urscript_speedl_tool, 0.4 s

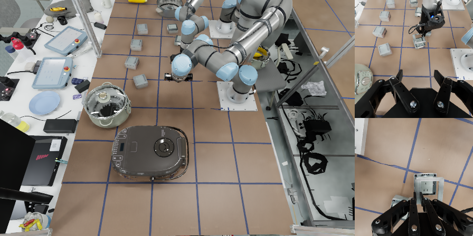R 94 948 950, 0 100 0, -96 0 -28, 15. L 40 777 672, 0 87 50, 100 0 1, 88. Camera 1033, 4 87 48, 100 -5 0

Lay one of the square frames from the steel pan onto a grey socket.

speedl(in_tool([-0.001, 0.001, 0.000, 0.00, 0.00, 0.00]), a=5) # right
rq_move(255) # right
speedl(in_tool([0.000, 0.000, 0.000, 0.00, 0.00, 0.00]), a=5) # left
rq_move(0) # left
